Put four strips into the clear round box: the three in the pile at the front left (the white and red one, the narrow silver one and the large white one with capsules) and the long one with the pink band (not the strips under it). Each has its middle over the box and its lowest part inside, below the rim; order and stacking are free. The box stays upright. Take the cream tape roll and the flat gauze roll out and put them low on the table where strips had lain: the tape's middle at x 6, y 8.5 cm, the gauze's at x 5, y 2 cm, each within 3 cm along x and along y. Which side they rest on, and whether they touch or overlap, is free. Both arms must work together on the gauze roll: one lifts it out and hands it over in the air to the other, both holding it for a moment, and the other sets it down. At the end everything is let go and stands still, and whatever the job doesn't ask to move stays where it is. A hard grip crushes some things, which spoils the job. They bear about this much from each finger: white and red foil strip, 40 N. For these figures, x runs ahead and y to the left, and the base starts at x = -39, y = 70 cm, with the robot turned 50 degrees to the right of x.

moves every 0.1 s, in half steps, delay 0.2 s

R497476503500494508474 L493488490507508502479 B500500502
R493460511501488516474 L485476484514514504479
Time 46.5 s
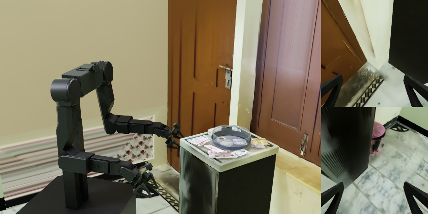C519 R495748638577555468471486405099e381723666 L536745767584552484473514405099e424723806

R498422507496484516485 L482458476518520503489
R501406504494482516500 L481450479521522502500
R505414509495482512500 L484454480518518499500
R503418511496482514500 L485450477516520499500
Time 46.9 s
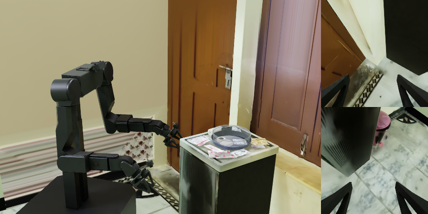C519 R492743639569567475481484403072e382721662 L532743763579558480462520410077e425722809

R498424515498482520500 L482452474520522502500
R503422510496484514500 L487448477516520499500
R503420510495484512500 L492442473516520497500
R498424513497482518500 L489442470516522499500
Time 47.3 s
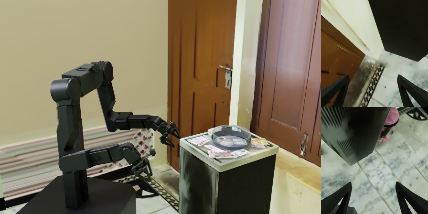C519 R491729642561577483495482402072e387718654 L527738759572565478449529419077e428721813

R501428510496484516500 L492444473514520498500
R502424508496484514500e533420386 L493444475516520497500
R495428512497482520500e525342313 L485446471519522501500
R488436489484482522500 L490448474515520500500
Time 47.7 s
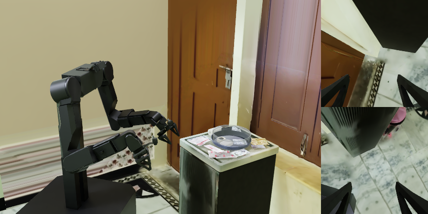C519 R491715645553585492508485401072e395710643 L523732754566571476437535431077e433719815

R491436490485482519500 L487440470516522499500
R495448525500480521500 L480440468523526501500
R491448513491480519500 L479430458523530501500
R494442493492488515500 L480430460523530501500
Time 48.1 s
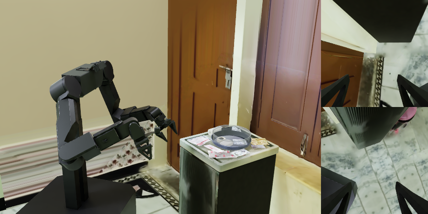C519 R489702647540591497522487403072e400682616 L518725749558578476425539446077e441716815

R493456504496490514500e526388469 L480432462523530501500
R493462506496488514500 L478436463523530501500e672338580
R494464502496490514500 L484438480534532496500
R498466501497492511500e521418492 L480440483537532497500
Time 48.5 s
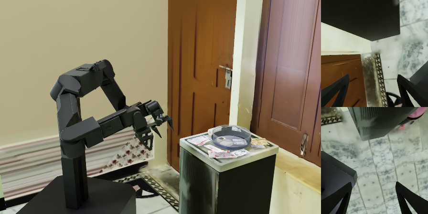C519 R488691648530595499533489406072e407658607 L510715739546585475413538468077e458706815

R496470495495492512500e517418493 L469444467534534500500e634296479
R497468490495494512500 L469446467530534502500
R500474492497496511500 L475448472528532502500
R502476493497498511500 L474450468526530503500e553356434
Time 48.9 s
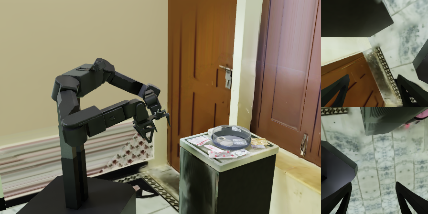C519 R486683651522598500543491410072e411642605 L505705733538591484408538496077e488667819

R500474494497496511500e512432505 L474446460528530502500e545356420
R502474493497496509500 L481442464527530500500
R503476491497498509500 L483448465526528503500
R503480495499498511500e511446509 L482454466526524505500e505384419
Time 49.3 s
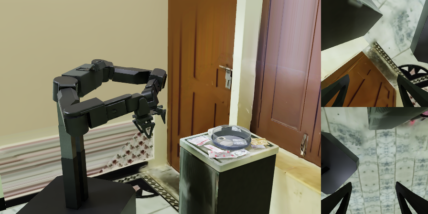C519 R485677652514599501548494413072e413631606 L497695726530595494408530524077e499640807

R504476493498498509500 L485448463526524503500e497378413
R507474496498496507500 L487444462525526501500
R506482498498496509500e512452513 L490452465523524501500
R507484496498498507500e512454513 L491462471520518503500e478420432
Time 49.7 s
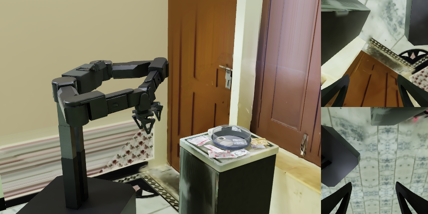C519 R484672652507600501552498415072e414620607 L490684719523597507415516550077e499618789

R508486493497500503500 L500464477516512499500e474422441
R507496494 L509474489509506495500
R505498496499500504500e508468512 L505484490508504498500
R504496499e508458514 L498486492509506502500e476448468
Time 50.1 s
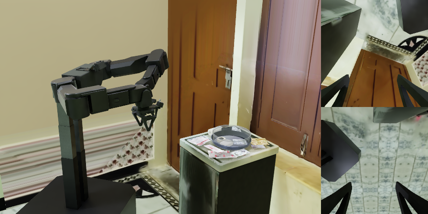C519 R484669652504600501554498416072e415614609 L487679714521597515421508561077e496606778

R508490493 L498484486508506500500e467434458
R507496496499502502500 L510474491508506491500
R505500496 L506482492505504496500
R507496496e507460517 L501490496506502500500e473458473
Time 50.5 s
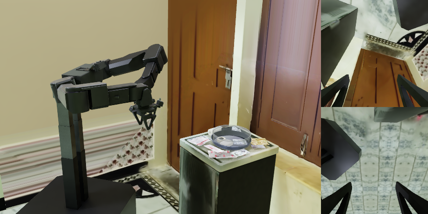C519 R483668652502600501555499417072e415609611 L485677712521596519425503566077e492598772

R505496496499500502500e506450521 L498488492506504500500e464446463
R507492489494500502500 L509478495508504493500
R508500493 L512486497
R505506494e504490507 L511498501e490486495
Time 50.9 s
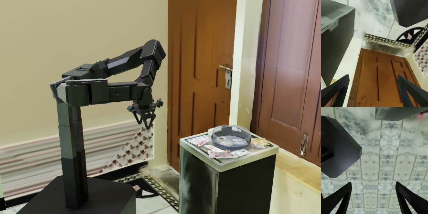C519 R483666653501600500556500417072e416604613 L483675711520596522428499569077e488592767

R505506494e504490507 L507500502e491488497
R507502494 L507494502
R508498498 L506492500
R504498499 L506494500
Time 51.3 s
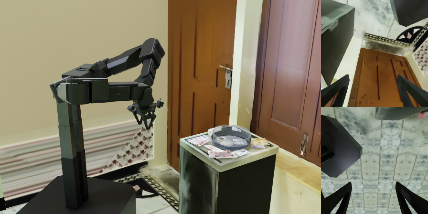C519 R483667652500600500556501417072e416602613 L484675710520595523428498569077e486590765

L504496501
hold
hold
B505499500
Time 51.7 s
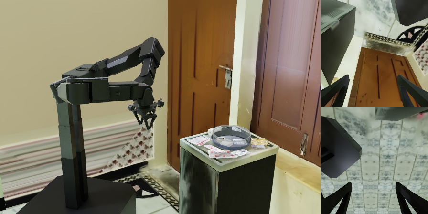C519 R484667652500600500555500417072e416602614 L484674710520595523427499569077e486589765

B510498500
B515497500
B518496500
B520495500
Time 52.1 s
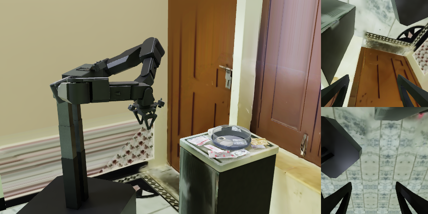C519 R484667652500600500555500417072e417602613 L485674710521595523427499569077e487589765

B520495500
B520495500
B520495500
B520494500
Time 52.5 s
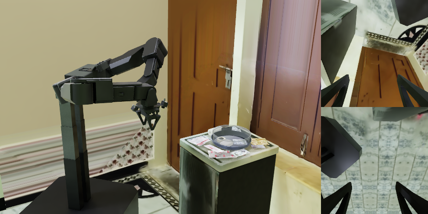C519 R489667650500600500555500417072e421602611 L489674708521595523427499569077e491589763

B520494500
B520494500
B520494500
B520495500
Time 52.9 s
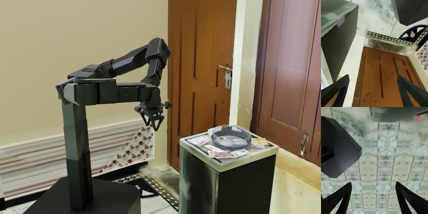C519 R493667647500600500555500417072e425602609 L494674706521595523427499569077e495589760

B520495500
B520495500
B520495500
B520494500
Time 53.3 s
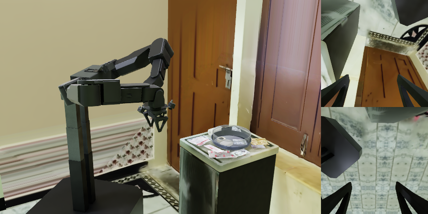C519 R498667645500600500555500417072e430602606 L499674703521595523427499569077e500589758

B520494500
B520494500
B520494500
B520495500
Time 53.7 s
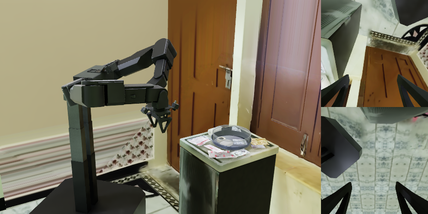C519 R501667643500600500555500417072e434602604 L502674701521595523427499569077e504589756

B520495500
B520495500
B520494500
B520494500
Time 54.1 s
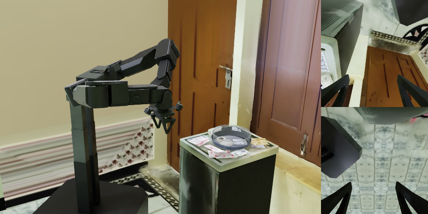C519 R506667640500600500555500417072e438602602 L507674699521595523427499569077e508589753

B520494500
B520494500
B520495500
B520495500
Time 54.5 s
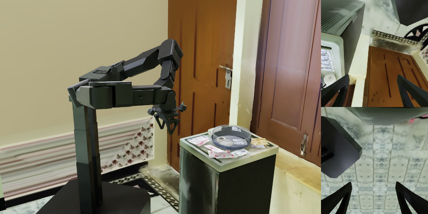C519 R510667638500600500555500417072e442602599 L511674696521595523427499569077e512589751

B520495500
B519495500
B519494500
B519494500
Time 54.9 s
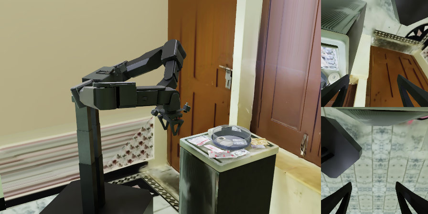C519 R514667635500600500555500417072e447602597 L515674694521595523427499569077e516589748

B520494500
B520494500
B520495500
B520495500
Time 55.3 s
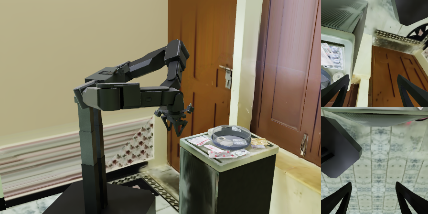C519 R519667633500600500555500417072e451602594 L520674691521595523427499569077e521589746

B520495500
B520494500
B520494500
B520494500
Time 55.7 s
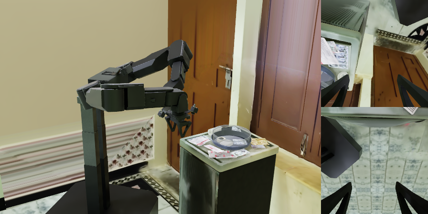C519 R523667631500600500555500417072e455602592 L524674689521595523427499569077e525589744

B520494500
B520495500
B520495500
B520495500
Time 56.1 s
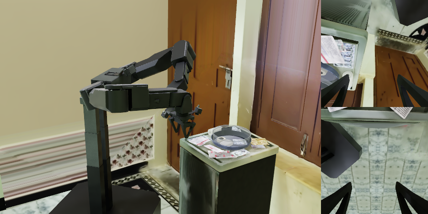C519 R527667628500600500555500417072e460602590 L528674686521595523427499569077e529589741

B520495500
B520494500
B520494500
B520494500
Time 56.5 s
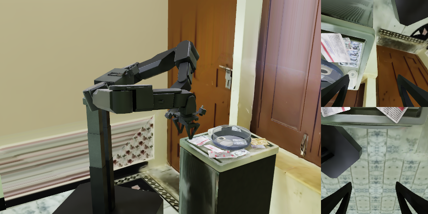C519 R531667626500600500555500417072e464602587 L532674684521595523427499569077e533589739

B520494500
B520495500
B520495500
B520495500
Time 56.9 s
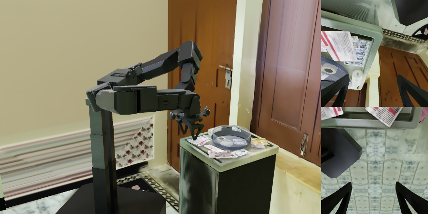C519 R536667623500600500555500417072e468602585 L536674682521595523427499569077e538589736

B520494500
B520494500
B520494500
B520494500
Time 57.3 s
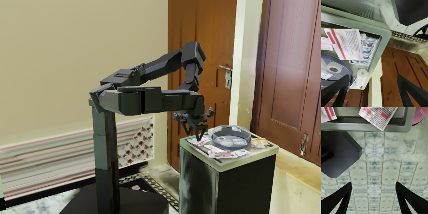C519 R540667621500600500555500417072e472602583 L541674679521595523427499569077e542589734

B520495500
B520495500
B520495500
B520495500
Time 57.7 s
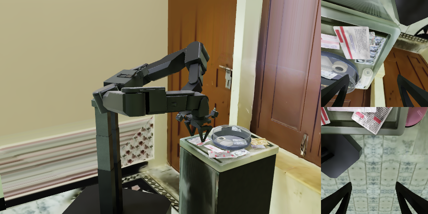C519 R544667618500600500555500417072e477602580 L545674677521595523427499569077e546589731

B520494500
B520494500
B515495500
B510496500
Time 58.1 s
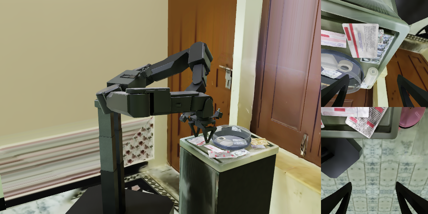C519 R548667616500600500555500417072e481602578 L549674675521595523427499569077e550589729

B505498500
hold
hold
hold
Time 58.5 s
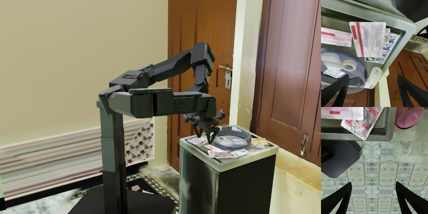C519 R551667615500600500555500417072e483602576 L552674673521595523427499569077e553589728

L510512497
L518524497498502499500
L518544499e503514482
L505562503e508524477
L504540505
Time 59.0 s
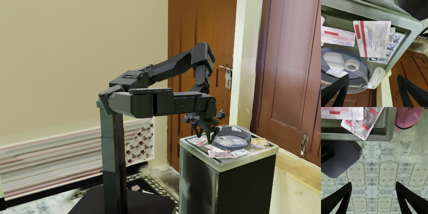C519 R551667615500600500555500417072e483602576 L554676672522595521428501569077e553590727

L491538498
L495538497
L494536502
L494534500
